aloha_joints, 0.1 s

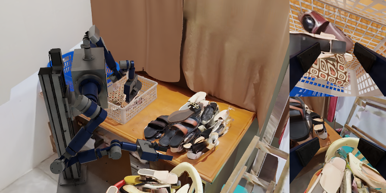R joints -137 69 120 -144 34 33 -15, 395 -405 163, 94 -1 -35, 9 -96 27, 86. L joints -110 -84 157 -130 -31 139 -59, 246 253 114, -7 16 -98, -47 -88 -11, 73. Camera 113 -1492 1312, 12 82 -56, 99 -14 0
[-1.911, -1.472, 2.743, -2.276, -0.550, 2.433, -1.035, 0.85, -2.386, 1.213, 2.093, -2.507, 0.592, 0.576, -0.263, 1.00]

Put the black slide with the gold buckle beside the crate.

[-1.929, -1.500, 2.726, -2.295, -0.588, 2.483, -1.056, 0.85, -2.386, 1.213, 2.093, -2.507, 0.592, 0.576, -0.263, 1.00]
